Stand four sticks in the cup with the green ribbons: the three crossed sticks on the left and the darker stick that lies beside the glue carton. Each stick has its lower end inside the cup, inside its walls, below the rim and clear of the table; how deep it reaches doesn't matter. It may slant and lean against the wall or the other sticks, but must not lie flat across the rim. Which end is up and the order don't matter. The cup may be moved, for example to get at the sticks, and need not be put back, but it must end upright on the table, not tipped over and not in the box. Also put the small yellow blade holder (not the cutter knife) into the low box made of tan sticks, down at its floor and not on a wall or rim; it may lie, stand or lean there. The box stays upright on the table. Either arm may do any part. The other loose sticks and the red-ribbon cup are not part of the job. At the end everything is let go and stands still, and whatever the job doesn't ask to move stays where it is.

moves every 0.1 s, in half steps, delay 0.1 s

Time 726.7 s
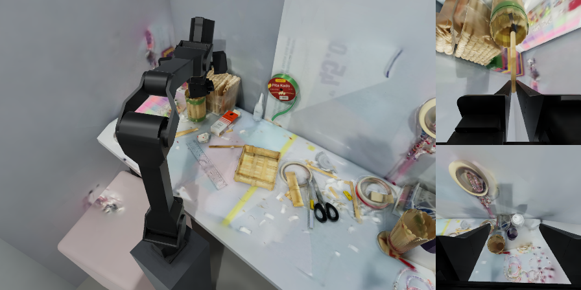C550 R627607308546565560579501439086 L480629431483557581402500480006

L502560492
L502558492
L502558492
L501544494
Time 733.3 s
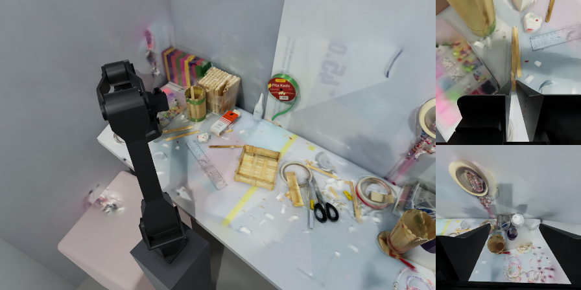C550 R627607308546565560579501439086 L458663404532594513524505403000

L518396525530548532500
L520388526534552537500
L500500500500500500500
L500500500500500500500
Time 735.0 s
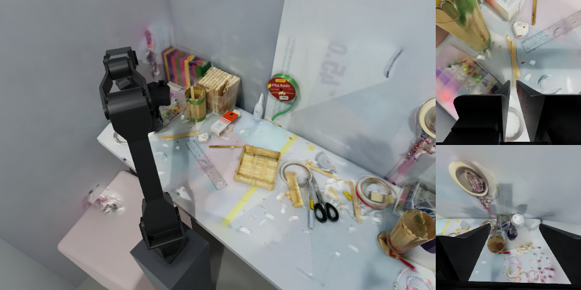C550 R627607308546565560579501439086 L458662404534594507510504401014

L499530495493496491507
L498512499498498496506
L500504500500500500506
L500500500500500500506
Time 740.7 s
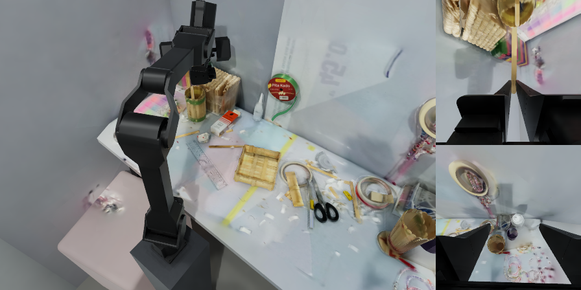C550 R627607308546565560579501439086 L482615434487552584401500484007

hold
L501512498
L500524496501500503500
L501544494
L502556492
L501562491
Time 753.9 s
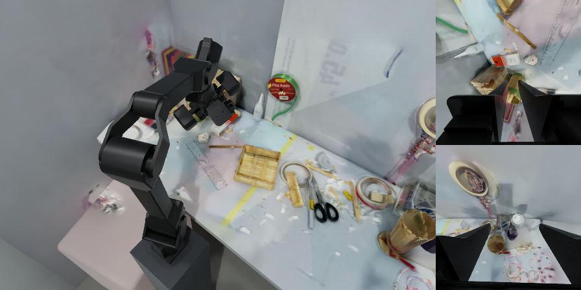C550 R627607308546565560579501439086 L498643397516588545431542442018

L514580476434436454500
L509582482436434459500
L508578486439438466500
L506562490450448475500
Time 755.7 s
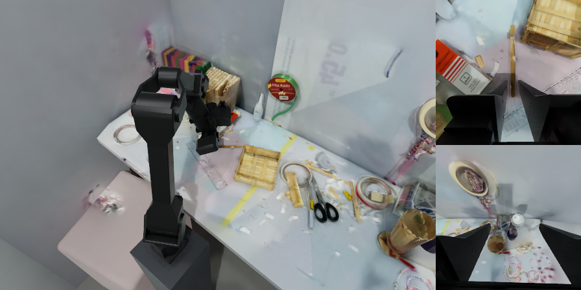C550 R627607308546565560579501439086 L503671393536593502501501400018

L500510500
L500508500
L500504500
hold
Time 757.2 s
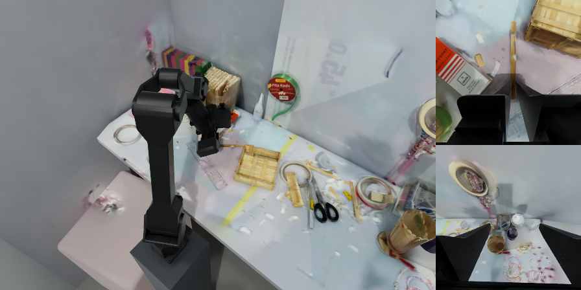C550 R627607308546565560579501439086 L503672394537593503502503400006

L500488500500500500504
L500474500
L496444507509508505500
L493418515519516507500
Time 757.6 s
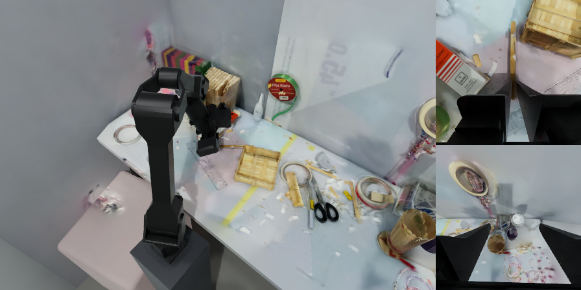C550 R627607308546565560579501439086 L503668393536593502501502400006

L489396526532530512500
L486388531541538517500
L483382536545540522500
L484382535545540522500
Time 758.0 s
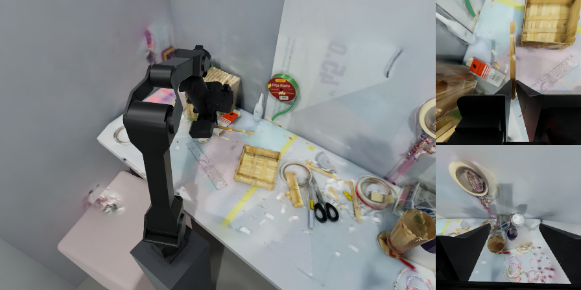C550 R627607308546565560579501439086 L500647398527595517475524406006

L485382533544540524500
L485382533542538527500
L483388536543538530500
L481398540543538533500
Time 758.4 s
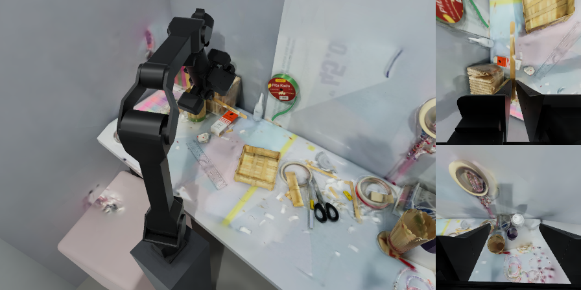C550 R627607308546565560579501439086 L497626405518591537445541427006

L477416547545536538500
L474430552546536544500
L470450561548536552500
L467464567549534558500
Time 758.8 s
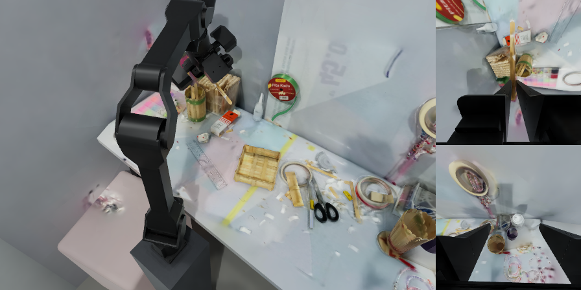C550 R627607308546565560579501439086 L491614415507579560418539458006

L467480567545528557500
L465490563540522557500
L472492551530514548500
L478492540523510539500
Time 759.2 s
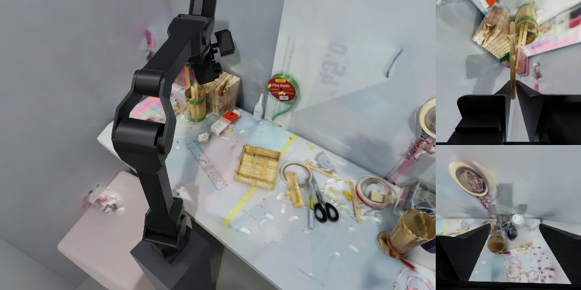C550 R627607308546565560579501439086 L485612428492560580402511482006

L485492526515504525500
L490496517510502518500
L493494508505502508500
L498496503
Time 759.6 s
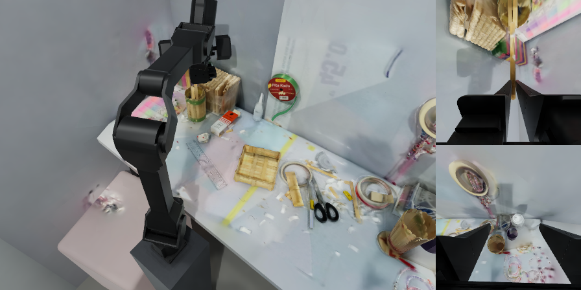C550 R627607308546565560579501439086 L483612432486552584401500484006

L500494500
L498494499
L500494500
L500494500
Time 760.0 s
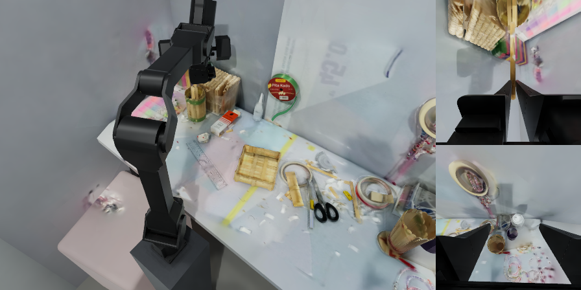C550 R627607308546565560579501439086 L482612432487553584401500485006

L500496500
L500496500
L500496500
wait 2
L499512497
L500524496
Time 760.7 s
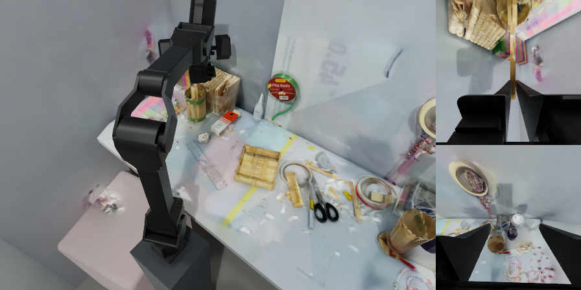C550 R627607308546565560579501439086 L482612432487552584401500485006

L501544494
L500558493
L501564491
L501564491
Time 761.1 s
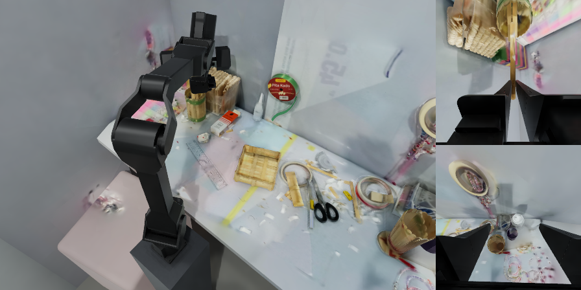C550 R627607308546565560579501439086 L482623430487552584401500485006

L502562492
L501562491
L501562491
L503562490
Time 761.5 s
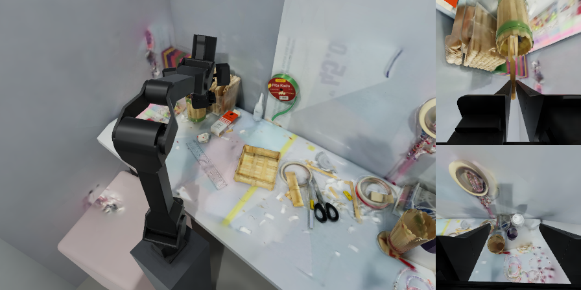C550 R627607308546565560579501439086 L483634429487552584401500485006

L501546494
L500532496
L499516497
L499508497
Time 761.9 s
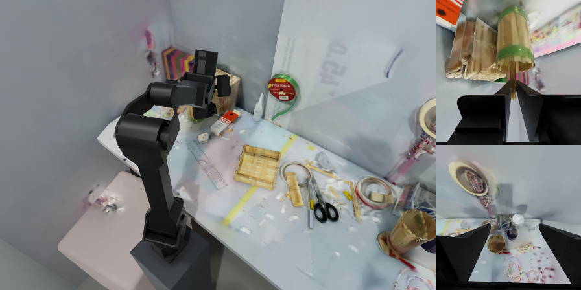C550 R627607308546565560579501439086 L483641428487552584401500485006

L500502500500498500514
L500502500500498500512
L500502500500500500510
hold
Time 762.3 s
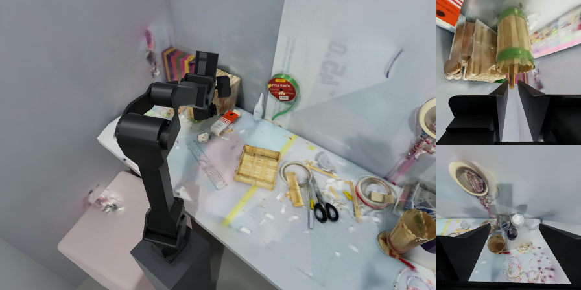C550 R627607308546565560579501439086 L483641427487552584401500484016

hold
hold
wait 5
L502490492499498497500
L504480481500498493500
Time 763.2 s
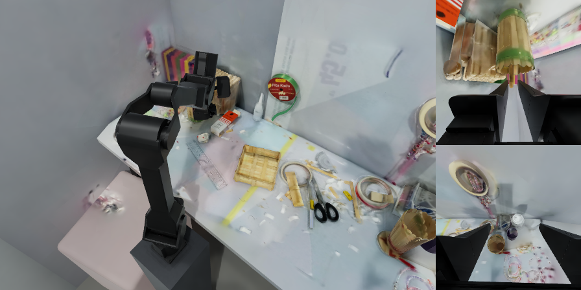C550 R627607308546565560579501439086 L483641427487552584401500485016

L520474467498496480500
L533476457498492468500
L556490445495486450505
L576500439491482437505
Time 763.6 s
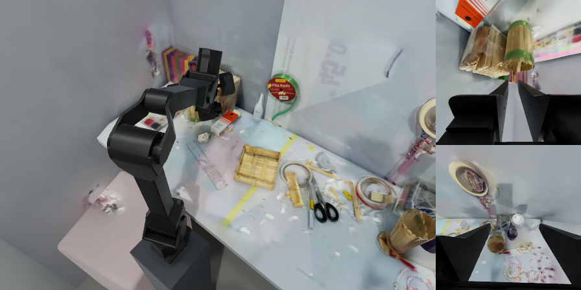C550 R627607308546565560579501439086 L490637419493556583404519478016

L588508434486478431507
L589508430482476429507
L592506429478474431509
L592508429475472433507
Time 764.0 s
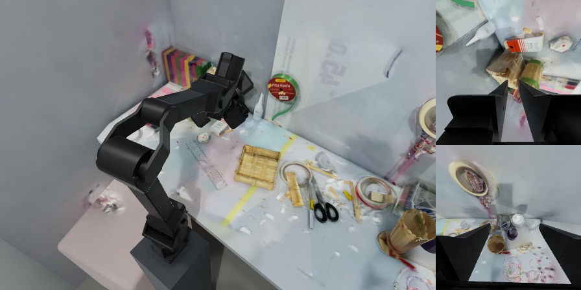C550 R627607308546565560579501439086 L508638405508565576429557458019

L591506431470470438509
L591504431468468441507
L591504431465466446509
L592508429461464449507
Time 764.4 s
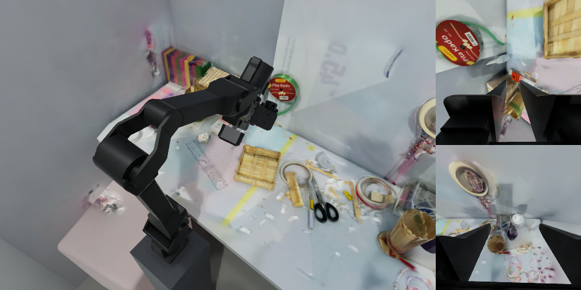C550 R627607308546565560579501439086 L527639391520574564467566433022

L590506428460460455509
L590508428457458458508
L589508430456456464509
L588506431457452467507
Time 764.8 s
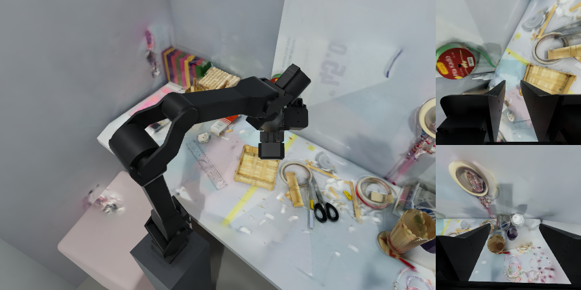C550 R627607308546565560579501439086 L546639377526584548507548413027

L592508429456452472509
L592510429456450476508
L586520438464458483509
L586530442469466489507
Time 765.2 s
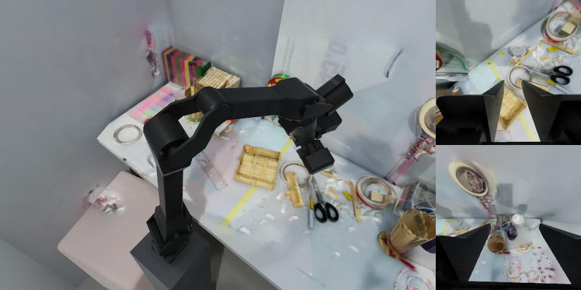C550 R627607308546565560579501439086 L564641364527591532544518412031

L583544452480478495508
L583550454484484495507
L582564461488492497508
L583568463490498497507
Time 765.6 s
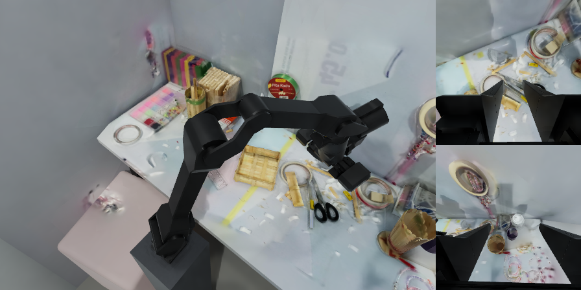C550 R627607308546565560579501439086 L580652355526593525554508416034

L570560469494500499508
L559550475496500500507
L541532482498500499507
L527520490498500499506
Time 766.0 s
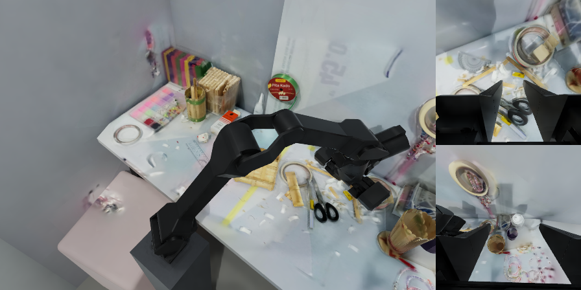C550 R627607308546565560579501439086 L592663349526594521553504416036

L512506496498500499506
L504500500500500500506
L501500498500500500506
L500498500500500500506
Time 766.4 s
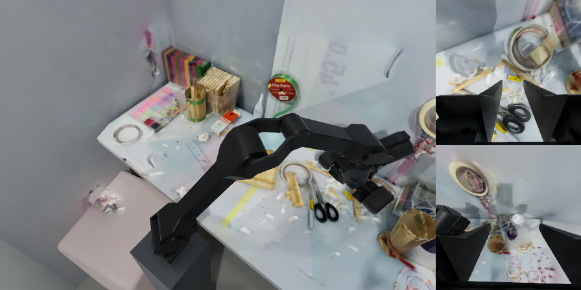C550 R627607308546565560579501439086 L593664349526594521554504416036

L500500500500500500506
L501506498500510500506
L502514497500520500506
L504522498500530500506
L507526497500534500506
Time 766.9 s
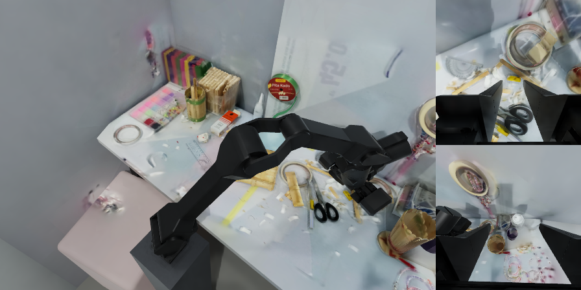C550 R627607308546565560579501439086 L594666349528594518544504410036

L503526499500522500506
L501524498500508500506
L500516500500500500506
L500510500500500500506
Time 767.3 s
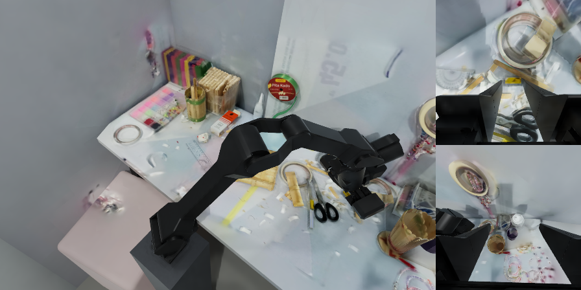C550 R627607308546565560579501439086 L594671348530594514534503406036

L500504500500500500506
L500502500500500500506
L500502500500500500506
L500502500500500500506
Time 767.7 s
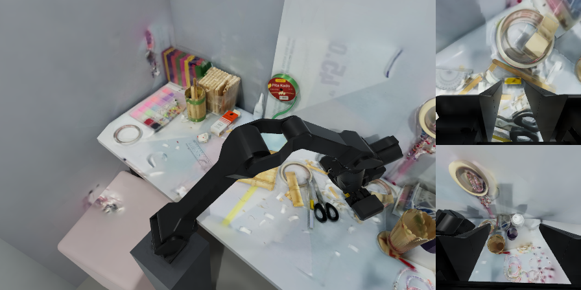C550 R627607308546565560579501439086 L594671348530594514534503406036

L500502500500500500506
L500504500500500500506
L500504500500500500506
L500502500500500500506
L498500499500500500506
L500500500500500500506
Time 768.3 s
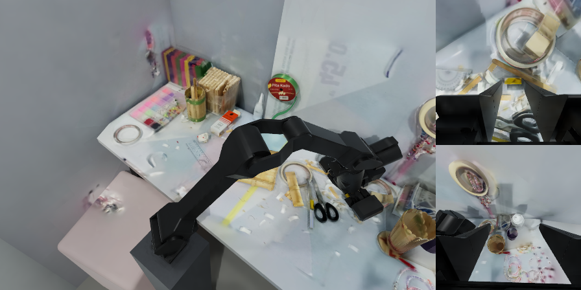C550 R627607308546565560579501439086 L594672348530594514534503406036

L500500500500500500506
L502498501500500500506
L500500500500500500506
L500498500500500500506
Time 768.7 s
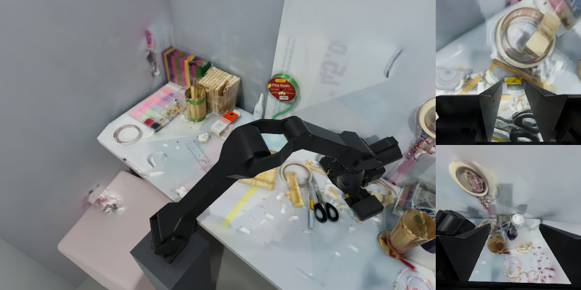C550 R627607308546565560579501439086 L594672348530594514534503406036

L498502499500500500506
L500500500500500500506
L500500500500500500506
L500498500500500500506
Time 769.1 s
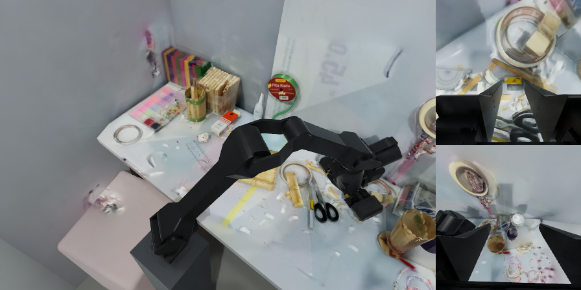C550 R627607308546565560579501439086 L594672348530594514534503406036

L500500500500500500506
L502500501500500500506
L500502500500500500506
L500506500500500500506
L498508499500500500506
L498504499500500500506
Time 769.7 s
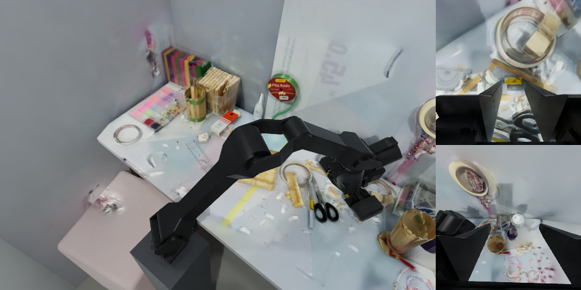C550 R627607308546565560579501439086 L594672348530594515534503406036

L500502500500500500506
L499504502499500502506
L500502500500500500506
L498502499500500500506
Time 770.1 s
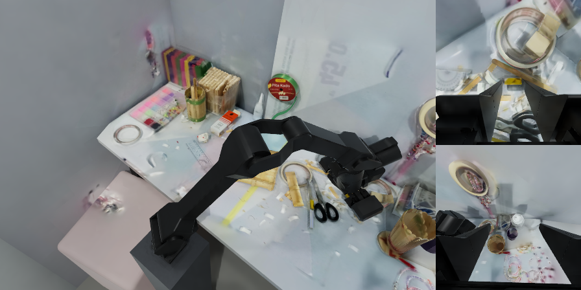C550 R627607308546565560579501439086 L594672348531594515534503406036

L500502500500500500506
L500502500499500502506
L500502500500500500506
L498502499500500500506
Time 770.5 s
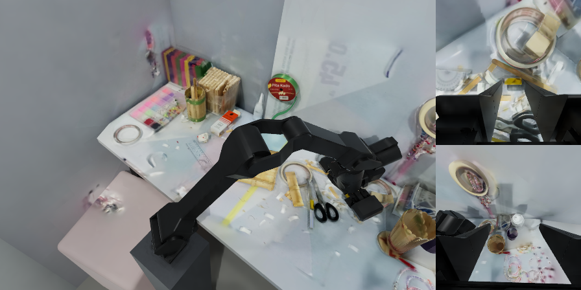C550 R627607308546565560579501439086 L594672348531594515534503406036

L498502499500500500506
L500500500500500500506
L500500500500500500506
L500502500500500500494
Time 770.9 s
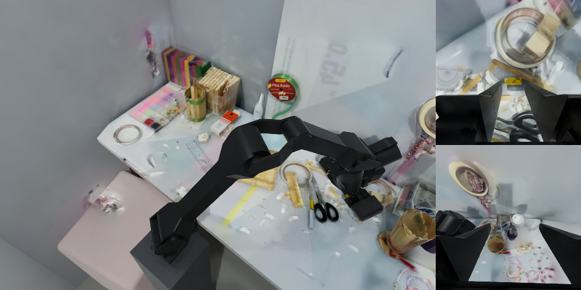C550 R627607308546565560579501439086 L594672348531594515534503406036

L500502500500500500494
L500500500500500500494
L499500502500500500488
L499500502500500500494
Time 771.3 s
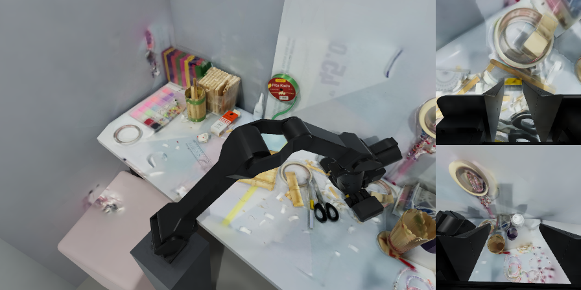C550 R627607308546565560579501439086 L594672347531594514534503406028

L499500502500500500488
L499500502500500500488
L499500502500498500494
L500502500499500502488
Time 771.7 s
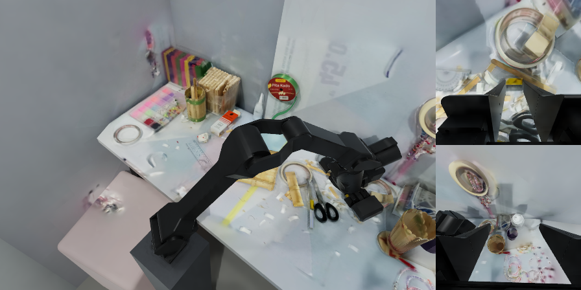C550 R627607308546565560579501439086 L594672348531594514534503406025

L500500500500500500494
L500500500500500500494
L500486500500500500494
L500472500500500500504
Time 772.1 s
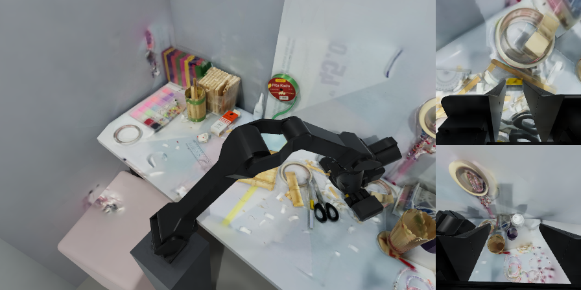C550 R627607308546565560579501439086 L594672348530594514534503406025

L491444504
L481416508501502498500
L454416519500506500500
L434426528500508500500
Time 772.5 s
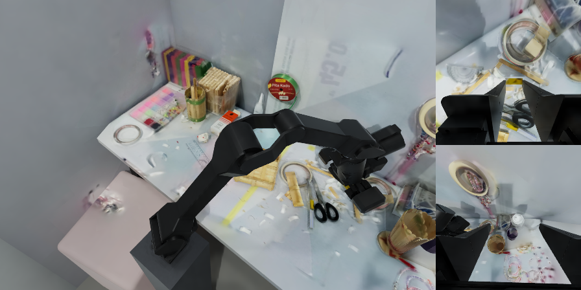C550 R627607308546565560579501439086 L589660350529595514534504406025

L411460535500508500500
L399484540500508500500
L395500539500506500500
L396498540498506499500
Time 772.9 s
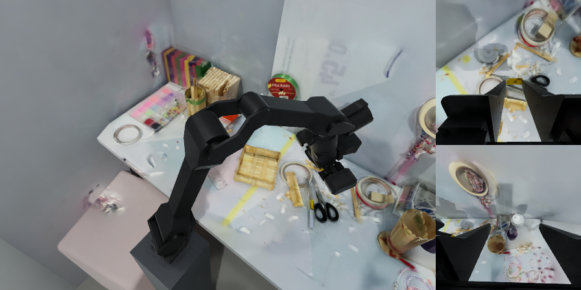C550 R627607308546565560579501439086 L569655358529595512529503404025

L395500542
L395500542499502497500
L399506540502496497500
L405512538502494497500
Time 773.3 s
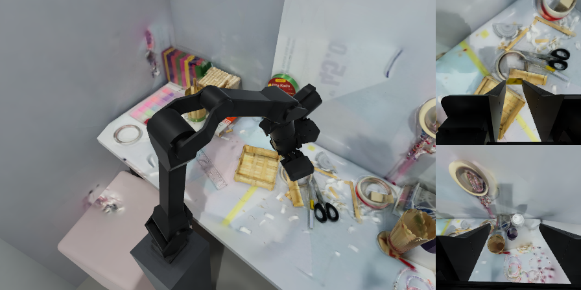C550 R627607308546565560579501439086 L548656367530595511529502404025

L422516533502492497500
L438518526502492497500
L460512516502494497500
L475506511
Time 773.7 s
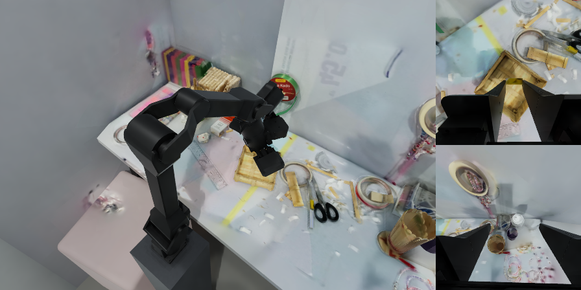C550 R627607308546565560579501439086 L534660372530594514535502406025

L491498507
L501496503
L503496502
L504496500
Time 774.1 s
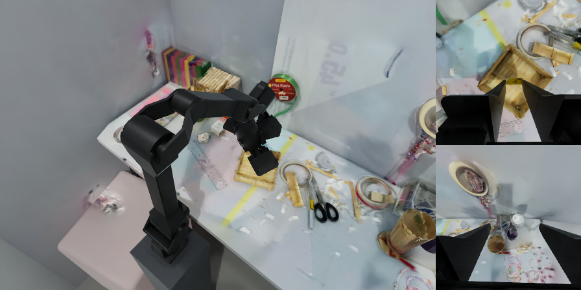C550 R627607308546565560579501439086 L533660372531594514535502406025

L504494500
L504494500
L502496501
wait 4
L503510499
L502520497
